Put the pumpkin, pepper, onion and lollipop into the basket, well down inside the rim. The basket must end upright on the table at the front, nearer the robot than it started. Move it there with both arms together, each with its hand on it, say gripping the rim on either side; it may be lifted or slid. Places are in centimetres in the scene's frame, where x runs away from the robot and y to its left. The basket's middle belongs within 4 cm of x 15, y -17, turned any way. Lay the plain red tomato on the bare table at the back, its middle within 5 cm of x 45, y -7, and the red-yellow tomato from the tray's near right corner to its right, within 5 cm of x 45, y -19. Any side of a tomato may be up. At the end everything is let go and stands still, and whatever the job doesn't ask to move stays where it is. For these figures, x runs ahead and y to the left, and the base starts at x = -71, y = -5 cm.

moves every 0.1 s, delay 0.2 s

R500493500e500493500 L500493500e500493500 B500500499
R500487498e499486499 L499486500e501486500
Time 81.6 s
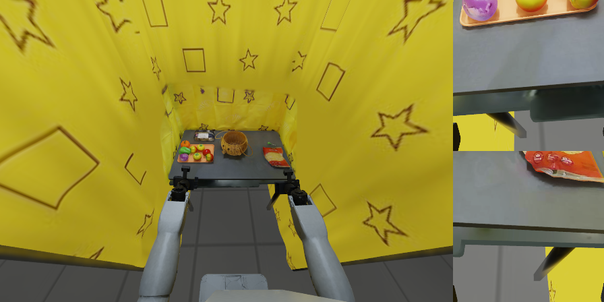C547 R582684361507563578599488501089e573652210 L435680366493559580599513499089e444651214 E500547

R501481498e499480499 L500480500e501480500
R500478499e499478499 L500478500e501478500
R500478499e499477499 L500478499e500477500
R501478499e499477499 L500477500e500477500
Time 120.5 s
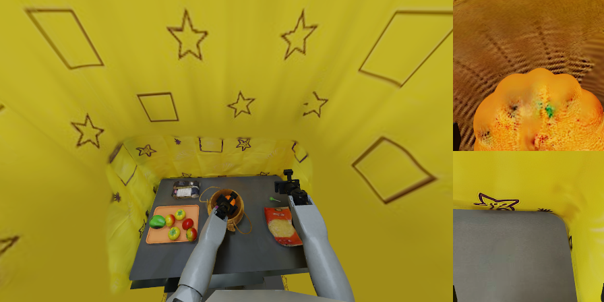C546 R589685360506563578599488502089e582654209 L507731349525571566578526443088e469654213 E500547

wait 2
L499491497
L499483495
L498469490
L498463485
L498458482
L498458482
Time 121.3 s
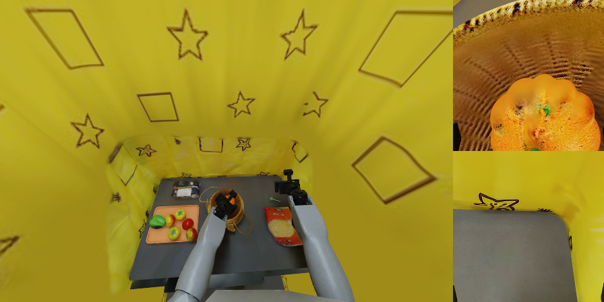C546 R589685360506563578599488502089e582654209 L505720347525571566579525444088e467654208 E500547

L498456484
L496453486
L494457492
L493461496
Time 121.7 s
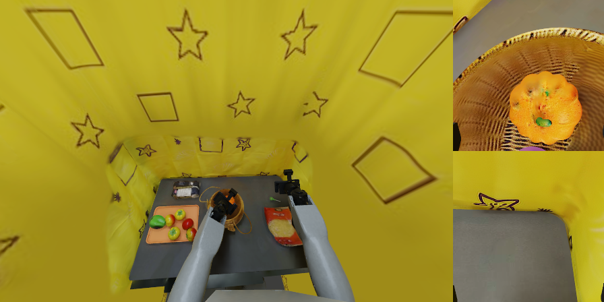C546 R589685360506563578599488502089e582654209 L504703340525571566579525443088e463654201 E500547

L495473499
L497482499
L500491500
L501497500e505499498
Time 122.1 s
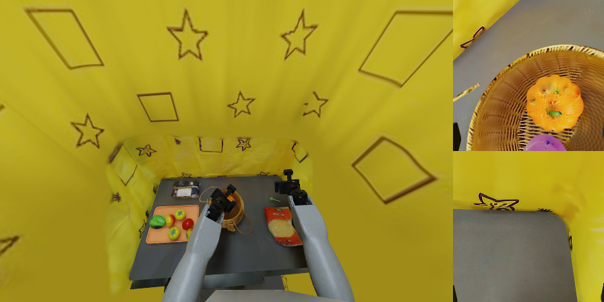C546 R589685360506563578599488502089e582654209 L502691340525570567579526444088e459654199 E500547

Le506499498
L503499500
L503499499
L502499499
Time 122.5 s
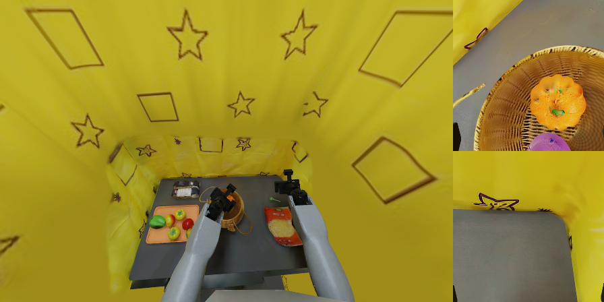C546 R589685360506563578599488502089e582654209 L501690340525571566578526443088e459654199 E500547

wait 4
L497499503501500501500e501499500
L489498509503502503500e501499503
L476497518505504505500e500500507
L461496525506506508500e499500512
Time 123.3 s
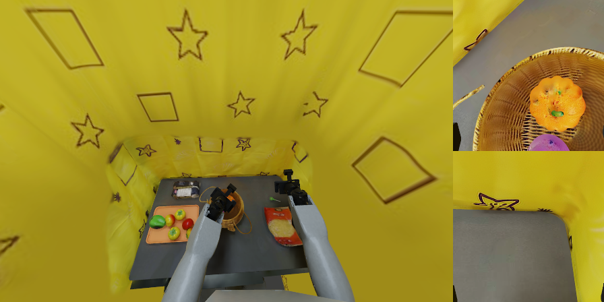C546 R589685360506563578599488502089e582654209 L501691340525570567577528442088e460654199 E500547

L450497529506508511500e498500516
L442499528505510513500e498500520
L436505522501513516500e498500521
L427511513497514519500e498499522
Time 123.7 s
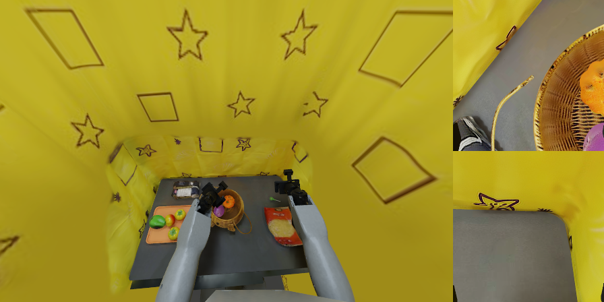C546 R589685360506563578599488502089e582654209 L482691350523569569564543436088e459654204 E500547

L419516504492514521500e497499523
L413521492487514522500e497498523
L410523480482513521500e497498523
L410522468478510520500e498498521
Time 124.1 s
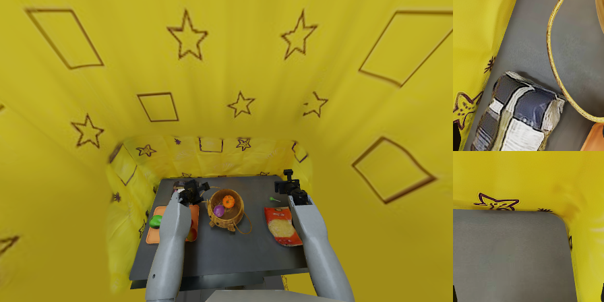C546 R589685360506563578599488502089e582654209 L449699350514582556534549420088e458654212 E500547

L414519459476508518500e498497520
L422515454475507516500e498497518
L433510454476505513500e498497515
L446504459480503510500e499497513
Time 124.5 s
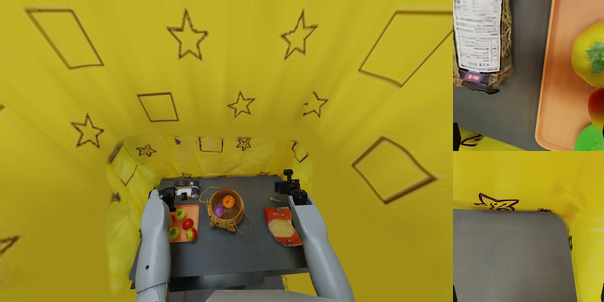C546 R589685360506563578599488502089e582654209 L412708332494597523512524404088e457654219 E500547

L461500469485502507500e500498510
L479499482491501503500e500498506
L494499495497501501500e500498503
L500498501
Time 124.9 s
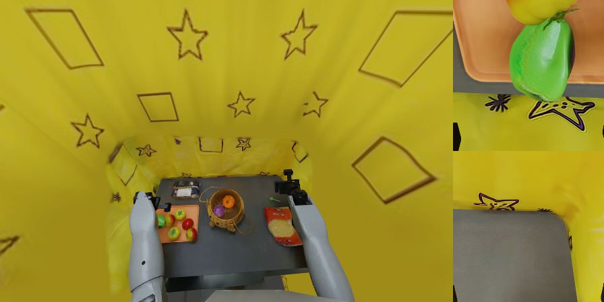C546 R589685360506563578599488502089e582654209 L394710317483599500508501400088e456654223 E500547

L501498502
L501498501
L500498501
L500498501
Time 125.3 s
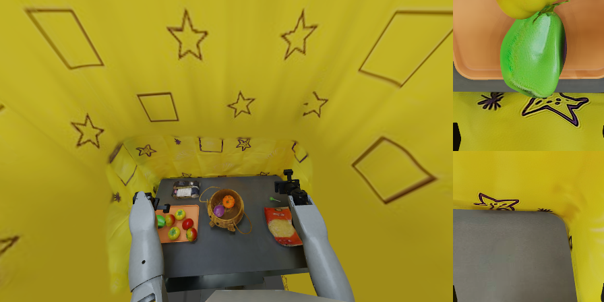C546 R589685360506563578599488502089e582654209 L394710317484599500508501400088e457654223 E500547

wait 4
L501510499
L502521498
L502536496
L501544494
L497543494
L495537496
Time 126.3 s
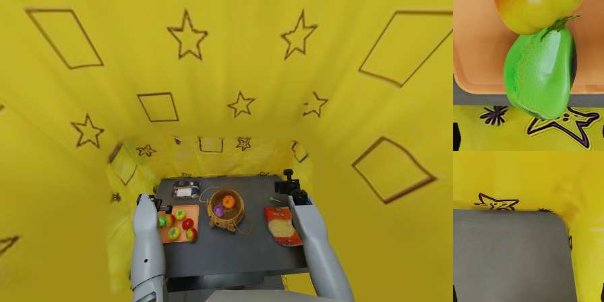C546 R589685360506563578599488502089e582654209 L396722318484599501507503400088e456654223 E500547

L491525497
L491516500
L494509501
L496505501
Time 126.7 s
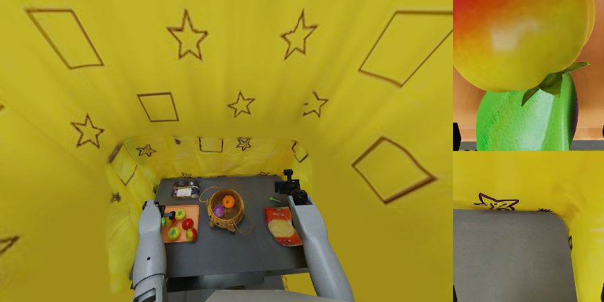C546 R589685360506563578599488502089e582654209 L395735316485599500507501400088e455653224 E500547

L497502500500499500460
L497500500500499500460
L496498500500499500460
L497498500500499500460
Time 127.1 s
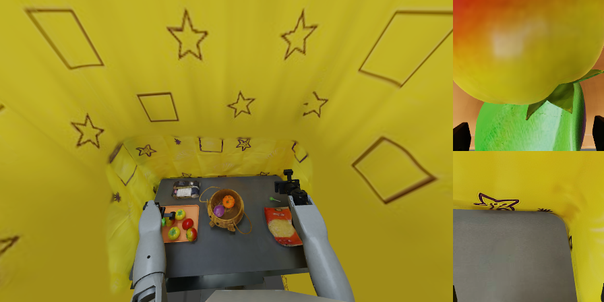C546 R589685360506563578599488502089e582654209 L395736317485599500507501400067e454653225 E500547

L497498500500499501460
L497498500500499501460
L497498500
L498498500
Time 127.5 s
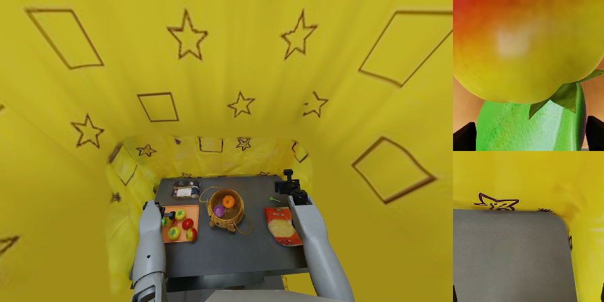C546 R589685360506563578599488502089e582654209 L395736317485599500508501400067e454653225 E500547

hold
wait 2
L500490500
L499481500
L501464501
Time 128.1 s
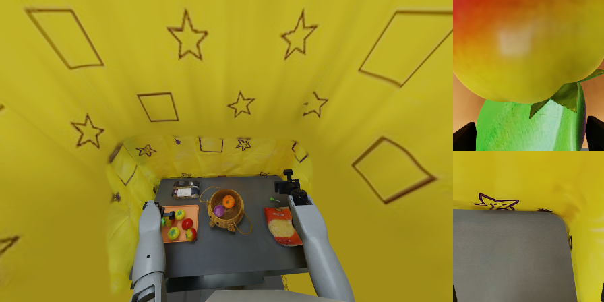C546 R589685360506563578599488502089e582654209 L394736317484599499508501400067e454653225 E500547

L503453501
L519449504502502497490
L537454506502504494490
L559466508502507492490
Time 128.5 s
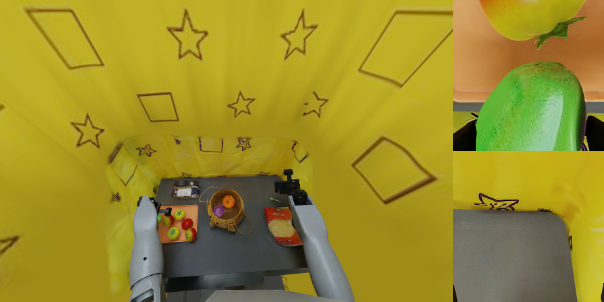C546 R589685360506563578599488502089e582654209 L393718318483599500509501400067e456653224 E500547

L572475511503508491490
L577479511503508490490e525500488
L575480509503508490490e518500487
L569480508503508491490
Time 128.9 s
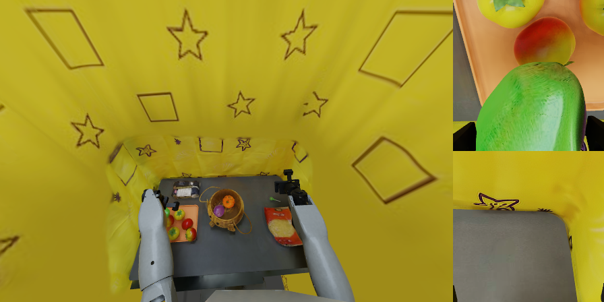C546 R589685360506563578599488502089e582654209 L418706322495600504500504400067e465654222 E500547

L563480507502507492490
L570482510502508490490e509499496
L578483512502509488490e503499496
L571484510502509489490
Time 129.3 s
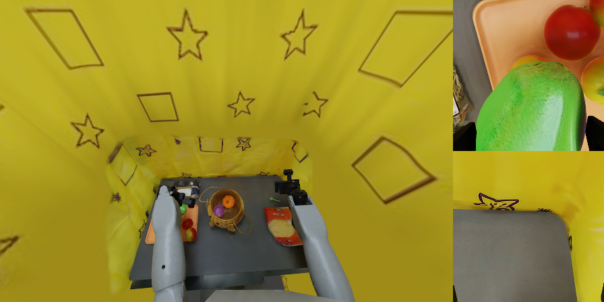C546 R589685360506563578599488502089e582654209 L445698326507600506490507401067e472654219 E500547

L557486507501508492490
L566488510501510489490e502498506
L578487513502511487490e497498509
L567489513502510489490
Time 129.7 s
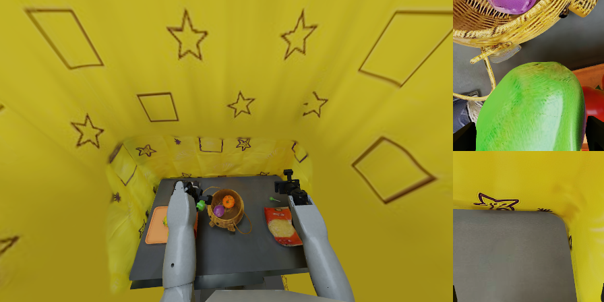C546 R589685360506563578599488502089e582654209 L471693329522597507479511403067e475654220 E500547

L550493511501508491490
L548494509501508491490e495498513
L549493507501507491490e488499511
L531496505501505494490
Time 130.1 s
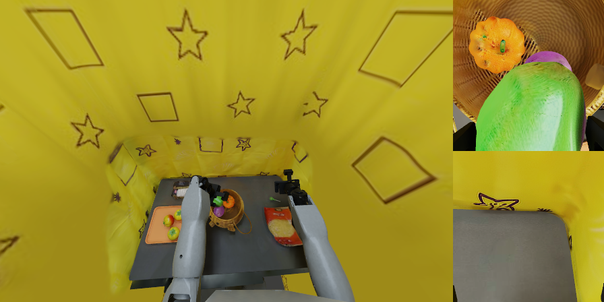C546 R589685360506563578599488502089e582654209 L495690334537593505469517407067e475653224 E500547

L507499505500502498490
L504499502e485499505
L505498500e485500503
hold
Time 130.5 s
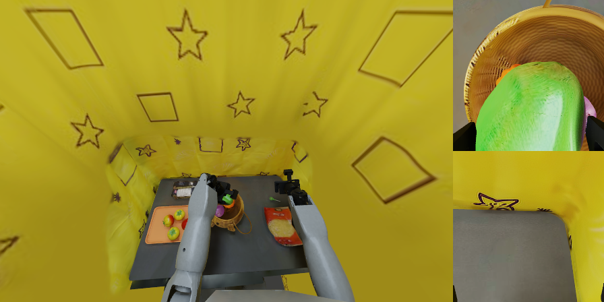C546 R589685360506563578599488502089e582654209 L505690335542591503465520408067e473653226 E500547

L495499501
hold
L502499500
L502499500
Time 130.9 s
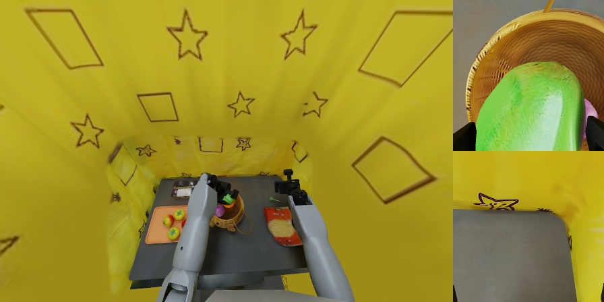C546 R589685360506563578599488502089e582654209 L504690336542591504465520409067e470653227 E500547

L501498500
L501498500
hold
L502508497497502499490
L503517494493504498490
L505532490488507497490e479496517
L506541488486509496490e475495523
L499547490487507496490
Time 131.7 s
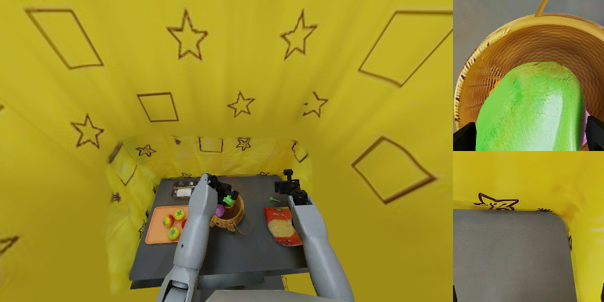C546 R589685360506563578599488502089e582654209 L508696333546589493461513409067e468653230 E500547

L493549493489502497490
L502543491491501496490e493495514
L507538491492502496490e492495515
L503529493495502498490
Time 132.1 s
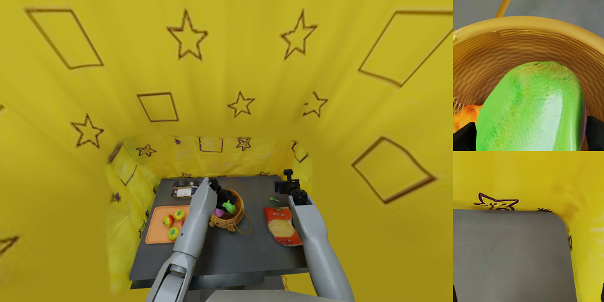C546 R589685360506563578599488502089e582654209 L508714329550583476455501411067e464651236 E500547

L497519498497500498490
L499509500
L501505500499500499490e492497507
L498503499499500500516e492497505
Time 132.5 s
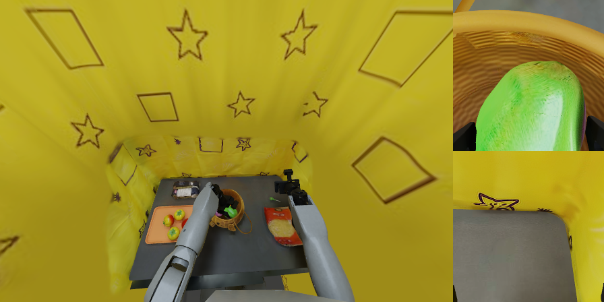C546 R589685360506563578599488502089e582654209 L511723327552580471453499411067e463650239 E500547

L495501500499500501516
L495499502499500500515
hold
hold
